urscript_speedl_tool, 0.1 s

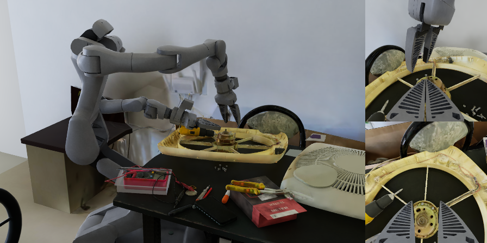R 242 688 1890, 26 94 20, 76 -7 -65, 62. L 172 718 1876, 96 26 -10, -10 0 -99, 0. Camera 855, 0 34 94, 100 0 0

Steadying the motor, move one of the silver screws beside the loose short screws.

speedl(in_tool([0.016, -0.013, 0.022, -0.02, 0.03, -0.01]), a=5) # right
rq_move(124) # right
speedl(in_tool([0.000, 0.000, 0.000, 0.00, 0.00, 0.00]), a=5) # left
rq_move(255) # left
